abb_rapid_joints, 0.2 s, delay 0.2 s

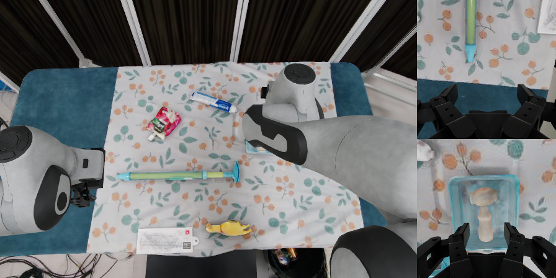R joints -2 23 6 -121 -3 144 -37, 578 -211 83, 0 0 -100, -3 -100 0, 50. L joints 5 -18 4 -160 2 143 46, 374 308 163, 2 1 -100, -99 -10 -3, 84. Camera 232 -9 867, 37 -1 -93, 2 -100 2
T_ROB_R: MoveAbsJ [-1.9,23.0,5.7,-121.0,-3.5,143.8,-36.9], vmax, fine, tool0;
T_ROB_R: g_MoveTo 50.0;
T_ROB_L: MoveAbsJ [5.3,-17.7,3.7,-159.6,2.2,143.4,46.3], vmax, fine, tool0;
T_ROB_L: g_MoveTo 84.2;

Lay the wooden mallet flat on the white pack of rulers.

T_ROB_R: MoveAbsJ [-1.9,22.5,5.8,-121.5,-3.4,143.9,-37.0], vmax, fine, tool0;
T_ROB_R: g_MoveTo 50.1;
T_ROB_L: MoveAbsJ [5.8,-18.0,4.0,-159.6,1.7,141.8,49.2], vmax, fine, tool0;
T_ROB_L: g_MoveTo 84.0;
